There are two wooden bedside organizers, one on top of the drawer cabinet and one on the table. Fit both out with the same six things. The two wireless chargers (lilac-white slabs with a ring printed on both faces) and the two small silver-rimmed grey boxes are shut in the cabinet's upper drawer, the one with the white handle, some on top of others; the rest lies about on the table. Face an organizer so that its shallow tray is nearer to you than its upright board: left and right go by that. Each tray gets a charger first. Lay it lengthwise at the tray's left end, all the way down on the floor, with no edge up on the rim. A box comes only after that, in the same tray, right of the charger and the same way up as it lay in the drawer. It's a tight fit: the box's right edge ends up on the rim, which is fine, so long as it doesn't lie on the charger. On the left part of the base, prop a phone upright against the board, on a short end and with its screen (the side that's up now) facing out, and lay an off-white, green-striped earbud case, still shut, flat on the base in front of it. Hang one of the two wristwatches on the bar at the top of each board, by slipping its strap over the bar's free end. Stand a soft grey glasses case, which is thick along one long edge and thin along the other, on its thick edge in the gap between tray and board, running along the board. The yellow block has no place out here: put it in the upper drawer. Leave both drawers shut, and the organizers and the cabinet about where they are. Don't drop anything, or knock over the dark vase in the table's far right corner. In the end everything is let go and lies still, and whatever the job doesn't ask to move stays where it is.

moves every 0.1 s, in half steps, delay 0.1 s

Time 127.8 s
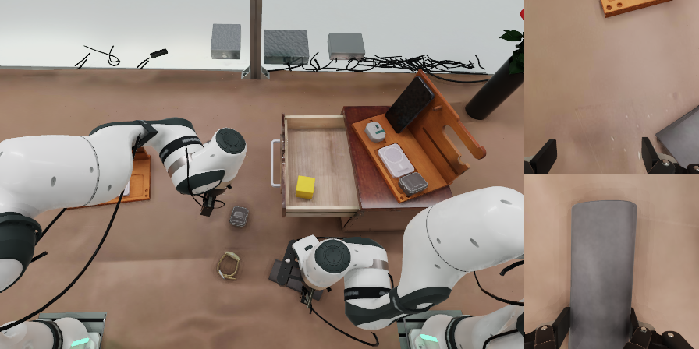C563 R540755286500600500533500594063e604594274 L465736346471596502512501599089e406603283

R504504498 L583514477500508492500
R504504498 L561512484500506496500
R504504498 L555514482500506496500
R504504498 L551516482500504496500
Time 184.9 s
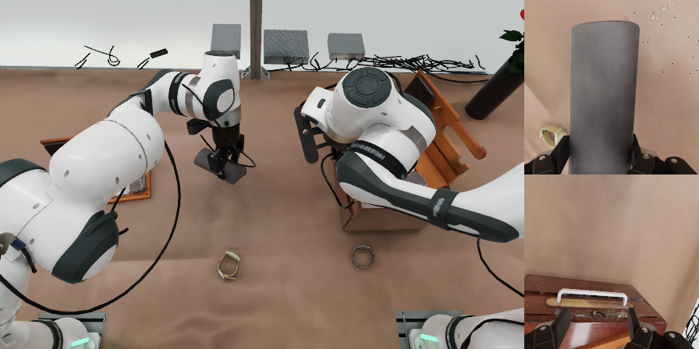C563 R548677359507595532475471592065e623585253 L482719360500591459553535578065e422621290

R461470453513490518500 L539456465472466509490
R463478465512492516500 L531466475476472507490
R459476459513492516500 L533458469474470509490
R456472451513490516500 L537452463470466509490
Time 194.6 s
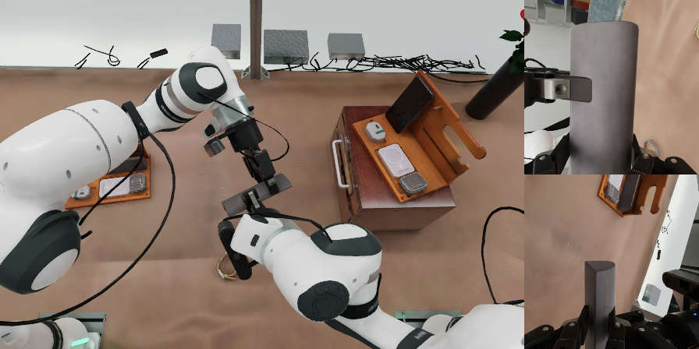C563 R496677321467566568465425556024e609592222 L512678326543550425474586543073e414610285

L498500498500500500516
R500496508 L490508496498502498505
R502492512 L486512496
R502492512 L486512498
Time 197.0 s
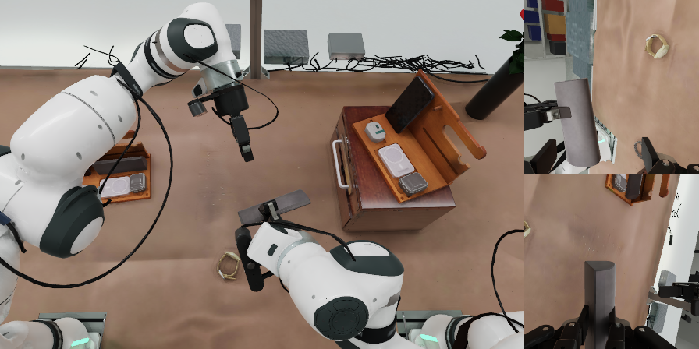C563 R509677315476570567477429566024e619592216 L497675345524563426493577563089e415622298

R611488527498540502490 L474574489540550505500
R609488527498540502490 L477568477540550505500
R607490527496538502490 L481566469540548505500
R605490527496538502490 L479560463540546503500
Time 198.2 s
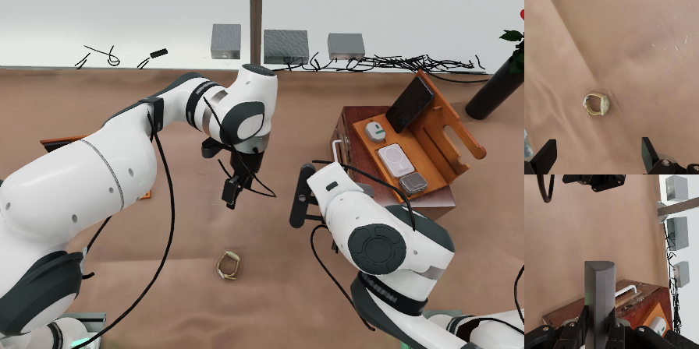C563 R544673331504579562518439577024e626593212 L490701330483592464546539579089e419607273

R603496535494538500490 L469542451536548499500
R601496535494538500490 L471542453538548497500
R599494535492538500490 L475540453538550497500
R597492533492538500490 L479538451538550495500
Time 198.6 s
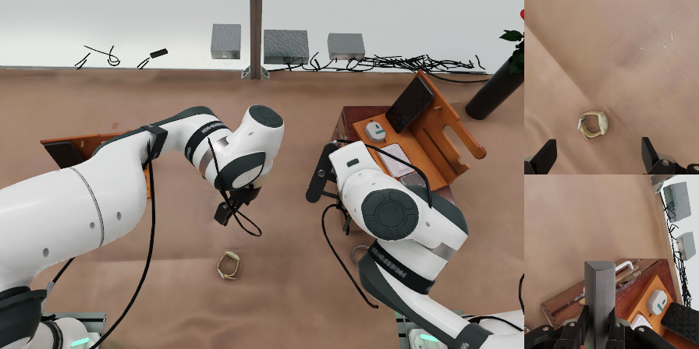C563 R557673338512581557533443575024e626592213 L487709322477596484564527572089e415600264

R593492533492538500490 L481536451536550495500
R589492535490538500490 L485536454536550495500
R587496535490538502490 L487534454536550495500
R585500537488538502490 L489534454536548493500
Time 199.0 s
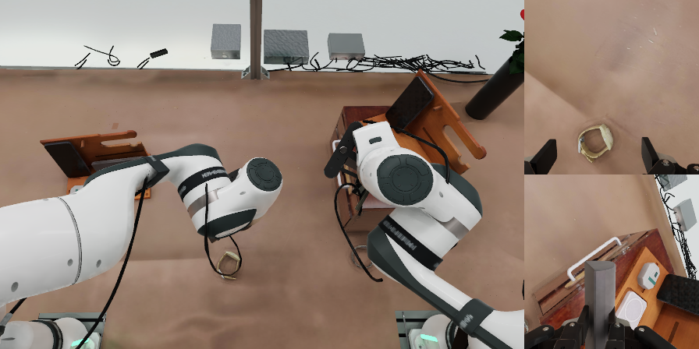C563 R570672344520584551546446570024e624592214 L484717315475597507580517557089e409595257

R581504539488538502490 L493534452536546493500
R579510538486538502490 L496532450536546491500
R575514540484538504490 L498532450534546491500
R573518542484536504490 L500532448532548491500
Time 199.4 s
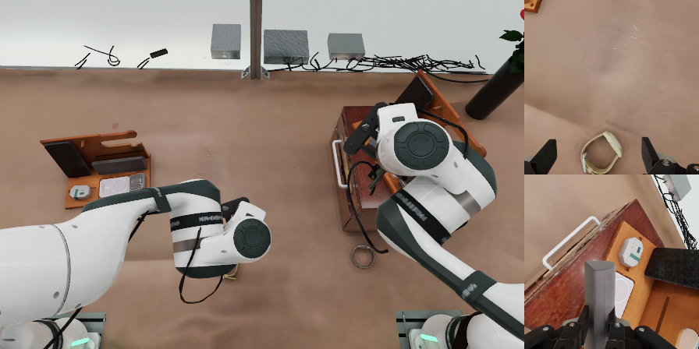C563 R582671350527585544559449562024e621591217 L482725309480594529592508538089e405592253

R573520542482536503490 L502532448532548491500
R573522542482536503490 L504532448532546491500
R573524544484538504490 L506532446530546491500
R573526544484536502490 L506532446530546491500
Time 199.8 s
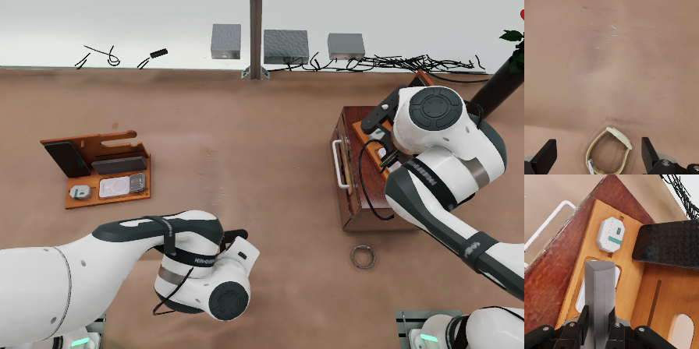C563 R593672356530589534571455554024e619589225 L480732302490587548599503515089e404592250

R553522532486526500490 L509520460520534493500
R547524527488524498490 L513520464518530493500
R545524525488524496490 L517518473516528494500
R547522523490522496490 L519520477516526492500
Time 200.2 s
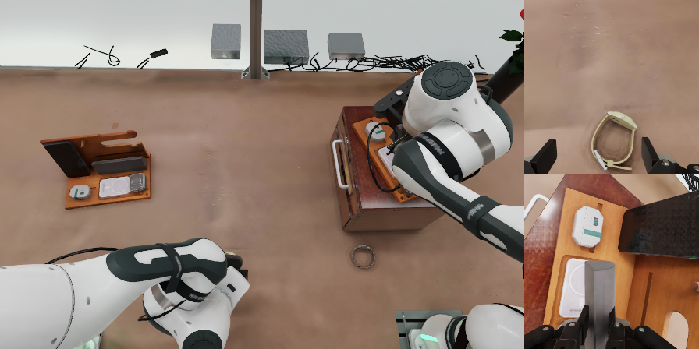C563 R601676361531592525580461545024e619586234 L478736296502580560600501495089e405592248

R541518519490518494490 L519520479512520494500
R537518517492516494490 L519520481510516494500
R534518513492514492490 L520518485508514494500
R530518511492512492490 L522516489508512494500
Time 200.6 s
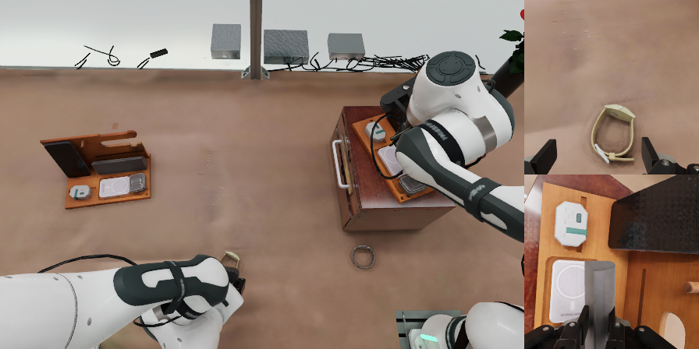C563 R605678364531593521584463540024e619586239 L477738294507577564599501487089e405592247

R530518511492512492490 L520516489506512494500
R530518511492510492490 L520516489506512496500
R530518511494510492490 L520514489506510496500
R530518511494510492490 L520514489506510496500
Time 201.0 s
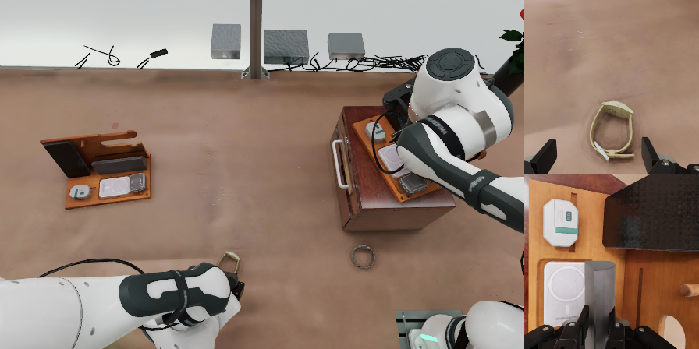C563 R607680365532593517586464537024e620585242 L477740293510575565598502482089e407593246

R526514509494508492490 L520512491506508494500
R522510507494506492490 L520510493504506494500
R518506505494504492490 L520508493504504494500
R518504505496504492490 L520506495504504496500
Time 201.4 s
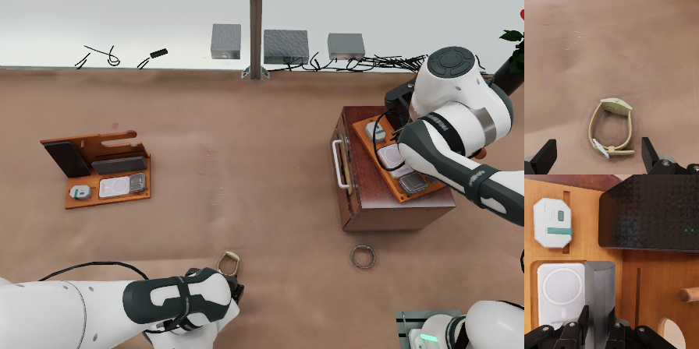C563 R608681366531594516587465535024e620585244 L477741292512574566598502480089e408593246

R518504503496504492490 L520504495502504496500
R518506503496504490490 L520504497502504496500
R514506502496502492490 L520504497502504496500
R506506502 L518504499
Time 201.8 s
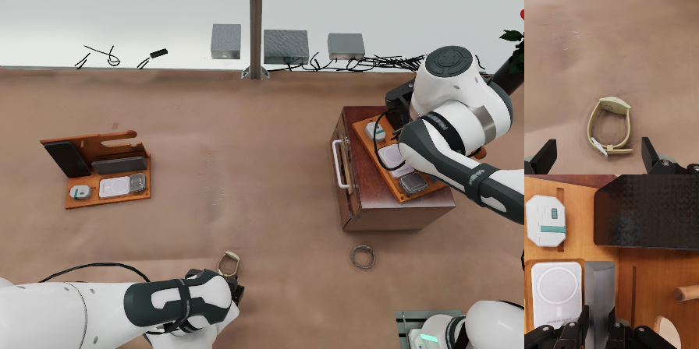C563 R610681366534593515586463534024e621585245 L478741291513574566598501479089e408593245

R500504502 L514502500
L510502502
L504500504
R498496498
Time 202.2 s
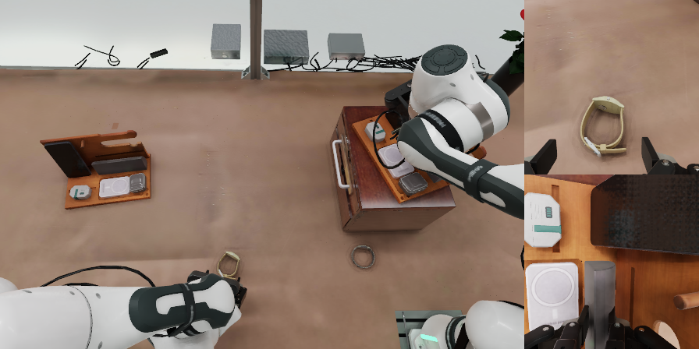C563 R611682366535593514586462534024e621585247 L480742291514573567598500478089e409594245

R498498496
R498498496
R500498496
R500498496
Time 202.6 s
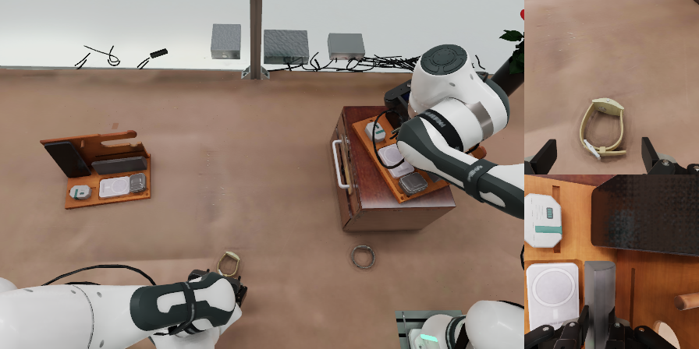C563 R610682366535593514586462534024e621585247 L480742292514573567598500479089e410594245

R502498496
R502498496
R508514500 L502514512
R514528502 L503528524500498500500
R518542503 L505542536
R520554507 L509554546
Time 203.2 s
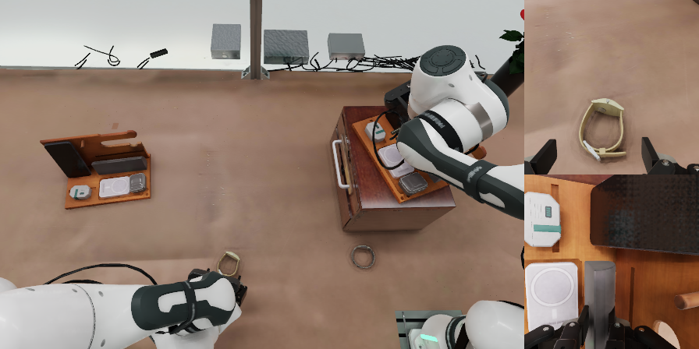C563 R611682366536592513586461534024e621585247 L480743293515573567598500478089e411595245

R516554510 L513556546
R514548512 L513556544
R510534512 L513544534
R508524512 L511534526
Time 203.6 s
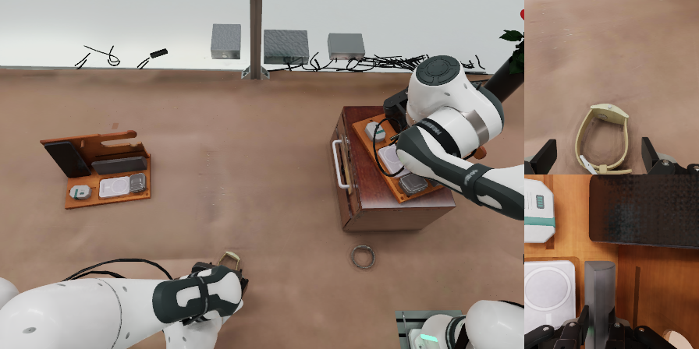C563 R613688366537592513585461534024e622585249 L481750299514573567598500479089e418599245

R506516510 L510520516
R506514510 L506512510
R506514510 L504506508
R506514510 L502504508
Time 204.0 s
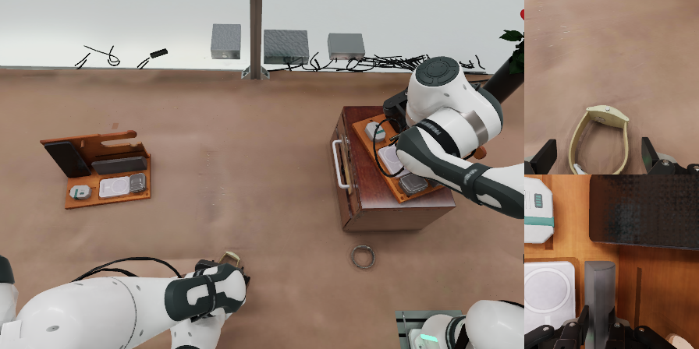C563 R613688366537592513585461534024e622585250 L482752300514573567598501479089e421601246

R506512508500500504514 L502504508498498500460
R504510504500500502512 L502504508498498500460
R502506504500500502512 L502504506498498500460
L502506502498500500460
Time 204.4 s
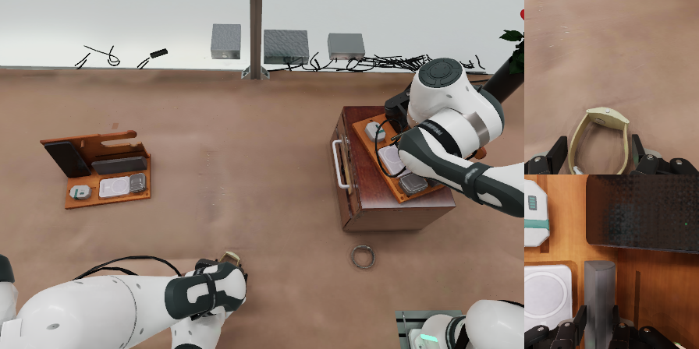C563 R614690367536592514586462534034e622585250 L482752301514573567598500479065e421601246

L502506498500500500460
L500506496500502500460
L500506496500500500460
L500506496
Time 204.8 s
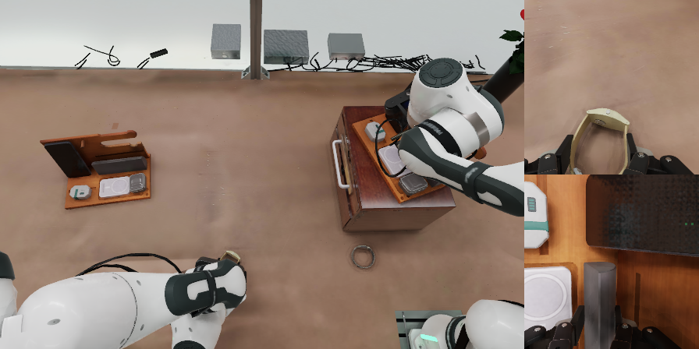C563 R614690367535593514586462534036e622585251 L482752301514573567598500479059e421601247

L500506496
L500506496
L498506496
L498506496
L498506496
R498494498 L498506496
R496490498 L498506496
R484464492 L498496496
R474438487 L498488496
R461430469504506500500 L492458502498502506490
R450430446510514500500 L486430510498502510490
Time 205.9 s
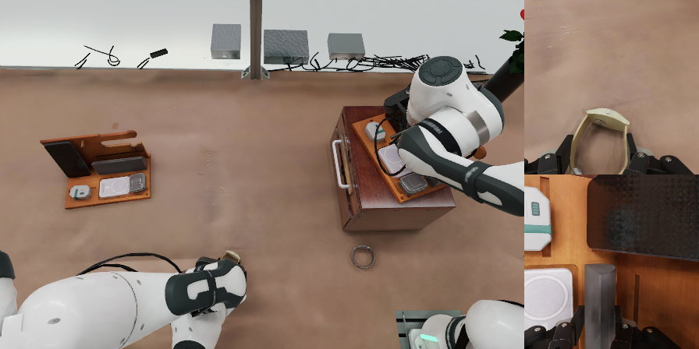C563 R613688368535592515586462534036e622585250 L482752301514573567598500479059e421601247

R454444441510516500500 L484422512496502510490
R456460429514522500540 L469404527493504518490
R458478421516524500540 L449398538491504524490
R461490417518526501540 L433396544489504530490
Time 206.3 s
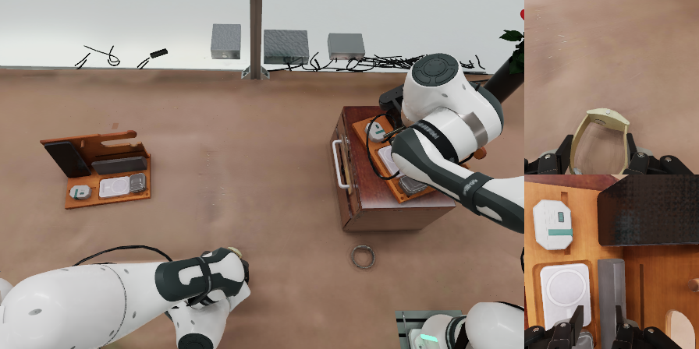C563 R605681363536591518588460527045e620585243 L483746304511575565597506477059e416598249

R459496413520528501537 L424398552487504532490
R457498413522530501523 L420404552487506534490
R460498419520528503510 L425414546487506532490
R458502419522528503500 L425424546485506532490
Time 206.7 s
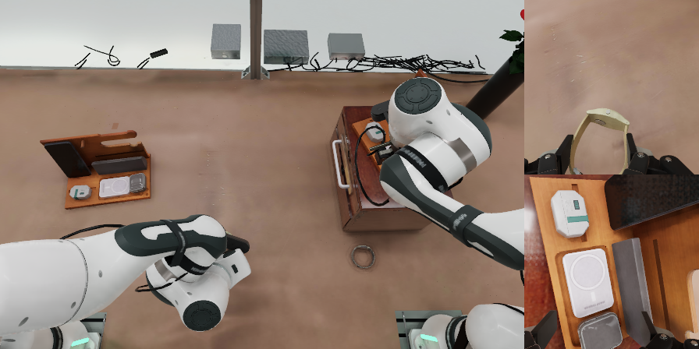C563 R598682354539590522590458513088e618587234 L477735314500579561594520474059e406593253

R454508419524530503500 L424430548485508534490
R460508429522528503500 L431440540485506530490
R458514429524528501500 L434442548485506530490
R458518431524528503500 L438442554485506532490
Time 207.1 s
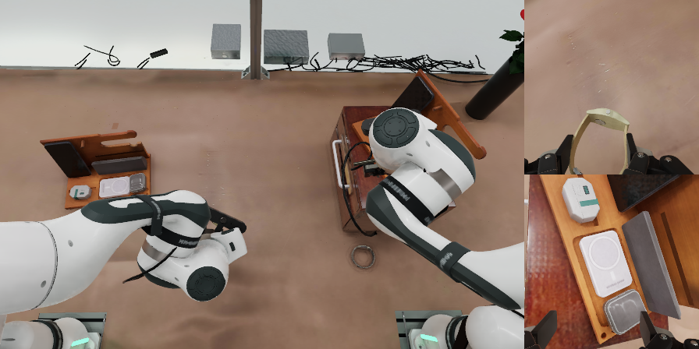C563 R590684344542587526591458496088e616589225 L468727323488582556589534469059e399590255

R462516439522526503500 L446448548485506528490
R460522439524526503500 L446452552485506528490
R460526441524528503500 L442454556483506529490
R464524447522526503500 L446460548485506528490
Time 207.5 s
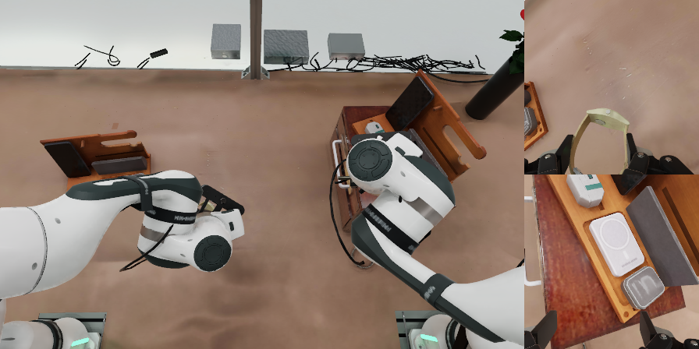C563 R584688337545585529590459483088e614591221 L462723332479582553583544464059e398590256

R466532449524528503500 L446464556483506529490
R465536451526530503500 L446470560483506531490
R473532459524528501500 L452478553485504530490
R473540461524528501500 L452484561483504531490
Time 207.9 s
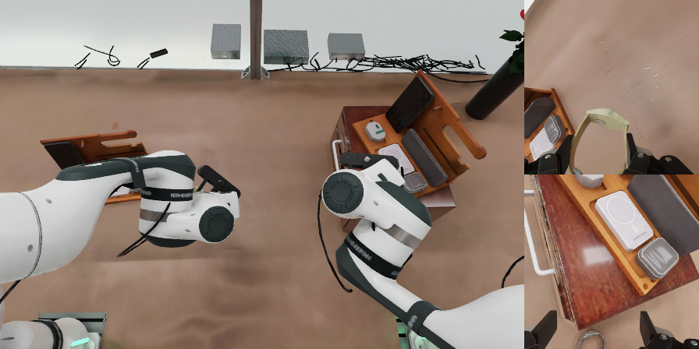C563 R577695330548582532587462469088e611593218 L455718342469581549574553459059e398590258

R475544461526528501500 L452488565483504533490
R477540467524526501500 L456490559483504529490
R479544467526526501500 L454492563483504531490
R479550469528528503500 L450492566483504533490
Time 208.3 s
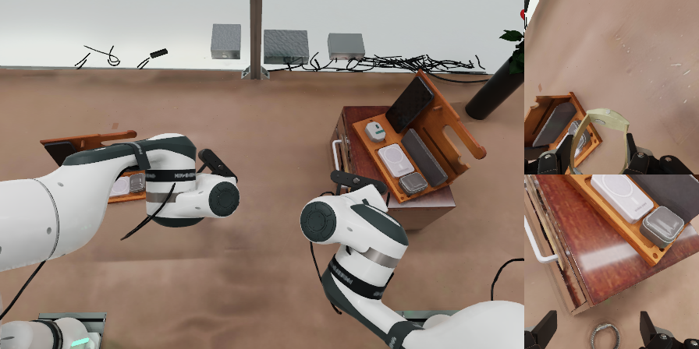C563 R572703323552578534582465455088e606595217 L448717352459579547565561454059e402593261

R481542475526526503500 L456490557483504529490
R485548476526528501500 L454490561483504531490
R487552476528530501500 L450490564481504533490
R489546482526526501500 L454490555483502529490
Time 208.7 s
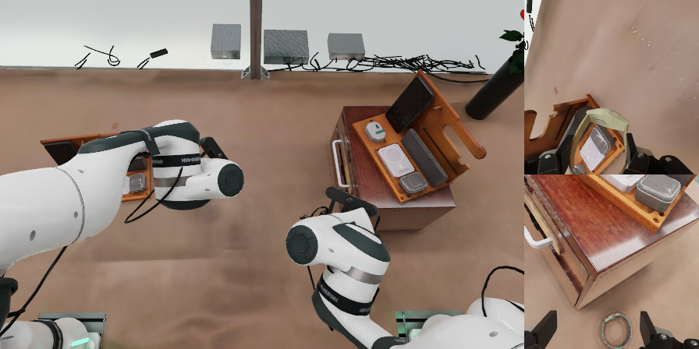C563 R570712318555575535576471442088e600598216 L442717362449574544553567449059e408596265

R491552480528526499500 L452492561483502529490
R495556480530528499500 L448492562481504531490
R496550484526524499500 L452488555483504529490
R502554484528526499500 L448488560483504531490
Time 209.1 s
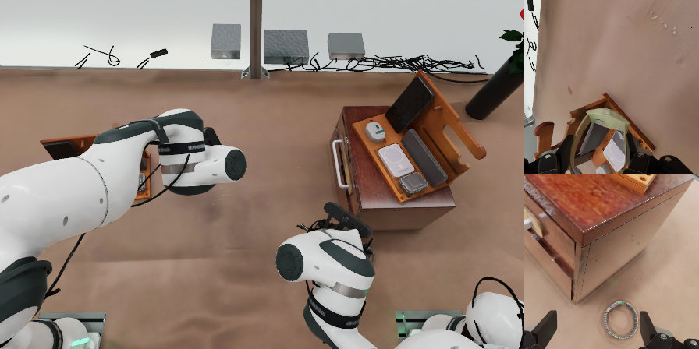C563 R570722313560572535568477431088e594604213 L435717372440568541542571443058e414601270

R509558482530526499500 L444484564483504533490
R506552484528524499500 L448482558485504532490
R510552484528524499500 L446480562487504532490
R512548486526522499500 L446478558487506530490
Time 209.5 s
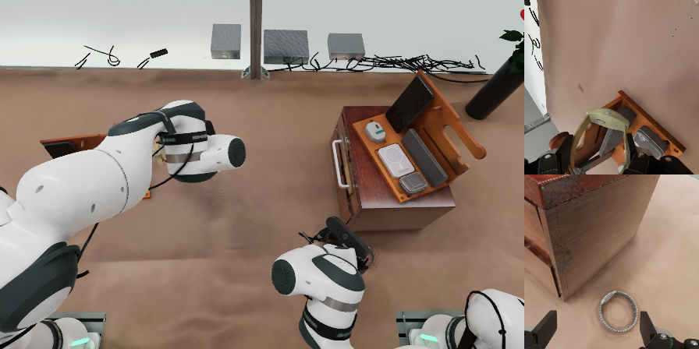C563 R572731308564568535560485421088e588610209 L428719381432562538530572437058e418607276

R512546488524520501500 L450476552489506530490
R510538492520516501500 L459474543489504524490
R508532494518514501500 L465472533491502522490
R508528494516514500500 L469470527493502518490
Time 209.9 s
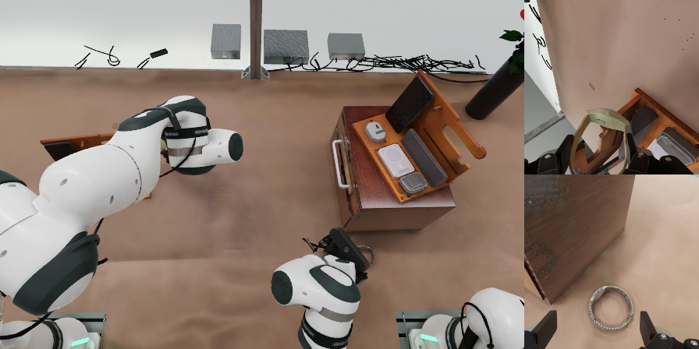C563 R576737305568564536552492415088e584617205 L421720389426555538520572433058e421612280

R506526494514512502500 L473470523493502518490
R506524496512510502500 L475470519494502516490
R504522496512510502500 L477470517494502514490
R504522496510508502500 L478468515494500512490
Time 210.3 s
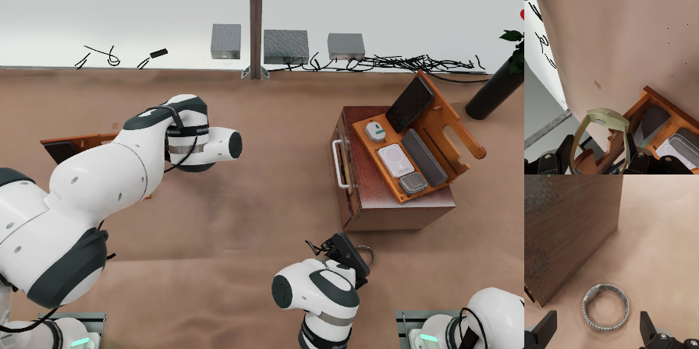C563 R577740304569563535549495413088e583619204 L419720391424552538515572432058e422615282

R506522496510508500500 L478468515494500512490
R506522496510508500500 L478468515494500512490
R504518500510508500500 L480468511496500512490
R502512502508506502500 L484468508496500510490
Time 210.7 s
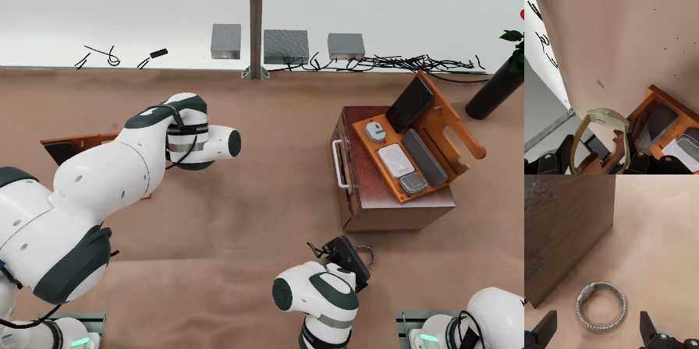C563 R579742302570562535547497412088e582621203 L417720393422551538513571431058e423616283

R498510504506504502500 L488468504498500508490
R496508502506504502500 L490468502496500506490
R496508502506504502500 L490468502498500506490
R496508502506504502500 L490468502498500506490
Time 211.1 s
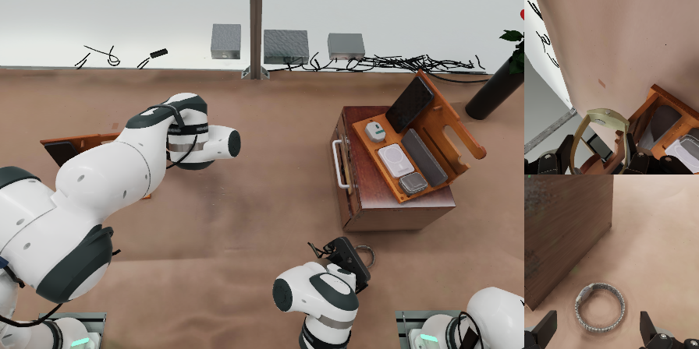C563 R579743302571562535546498411088e582622203 L416720394422550538512571431058e423616283

R496506504 L492470500
R494504504 L496478496
R494500504 L500486492
R494498500 L502492490
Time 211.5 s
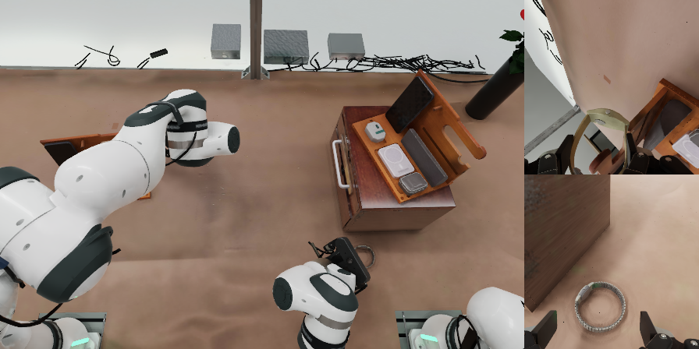C563 R579744303571562535544500410088e581624201 L415716395421548537510571430058e423616283

R496498498 L502496490
R498498494 L500498492
R500498494 L496500494
R502498494 L494500494
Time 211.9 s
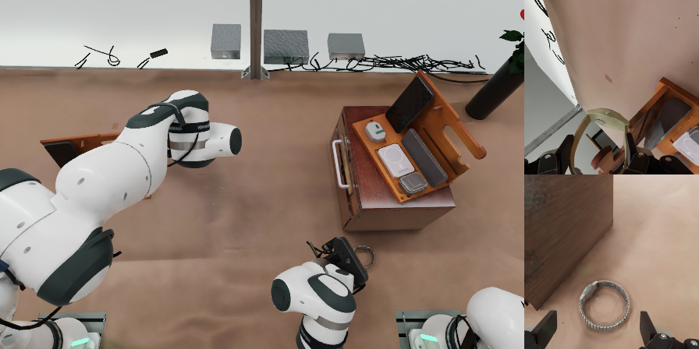C563 R578744304571561536545501411088e581626200 L416716395420547538509571431058e424616282

R504498494 L494502494
R504498494 L496502494
R504498494 L498504496
R504498496 L500504498
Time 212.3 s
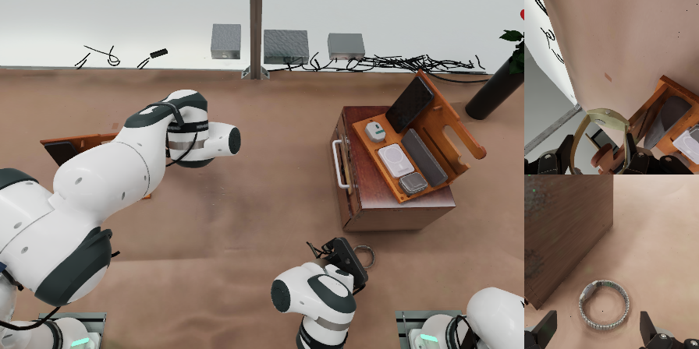C563 R578744303571561536545501411088e581626200 L415715394420547537510571430058e423616282

R502498496 L502504498
R502498496 L504504500
L504504500
L504504500
L504504500
R510508502 L494504504500500502490
R520516507 L482502507500500504490
R534528513 L468502507
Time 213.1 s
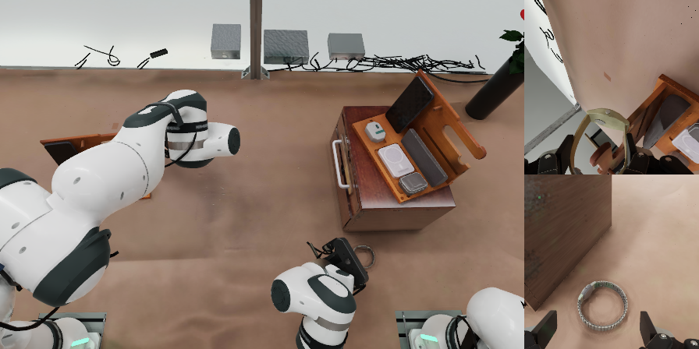C563 R579744303571561536544501410088e581626200 L415715394420548537510571430058e423615282

R545540521 L456500507502500506490
R545546527 L448498506
R543546531 L444496506
R533536529 L444494504
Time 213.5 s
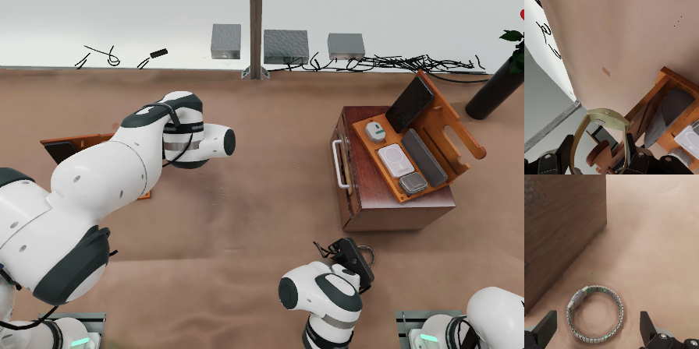C563 R584747304571561534543501410088e580626201 L410716393419546536508570429058e422615282

R523528527 L444494502
R513520522500494498500 L446492500
R507516520500494498500 L446494498
R505514520500494498500 L448496498
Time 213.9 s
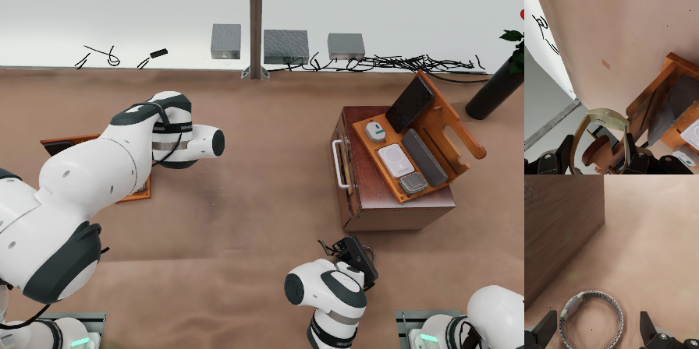C563 R587750305571562533542500409088e578627203 L401716392419546536508570429058e419612282

R505514520500494498500 L448496500
R505514520502494498500 L454500503
R503514520502494498500 L460502503
R505510518502496498460 L466506505
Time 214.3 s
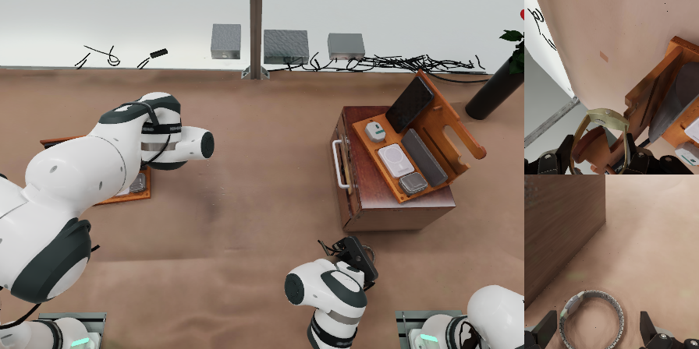C563 R587750305571562533543499410088e578627203 L396717391419546536508570429058e417610282

R504506514502496498460 L468506505
R502502508502498500460 L476502509
R498500502500498500460 L484498512
R494488496500500502460 L488496512506500498516
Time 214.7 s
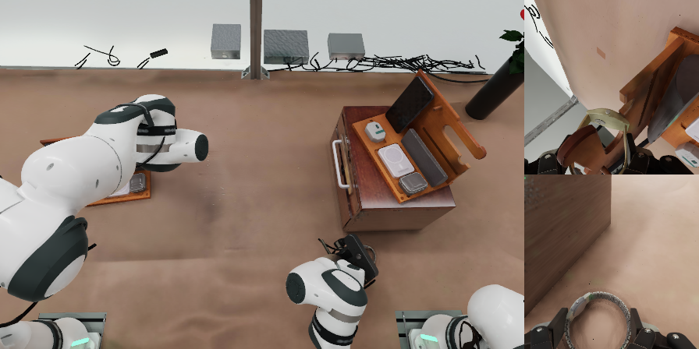C563 R588751308571561535545500410069e577629203 L392718390419546536508570429058e416609282

R494478494500500502460 L490496512506500498516
R500448494494498502490 L490496512506500498516
R508420492488496502490 L490496512504500500510
R512420486488496500490 L492496510
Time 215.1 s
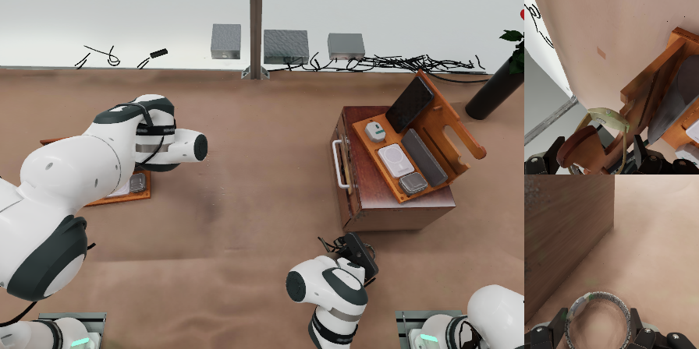C563 R588749309571561536546500411069e578629202 L392718391419546536508570430074e416609282

R529416475476494499490 L498494506
R543418467464492497490 L506494500
R547428465460492497490 L510494498
R553428464454494499490 L524486491
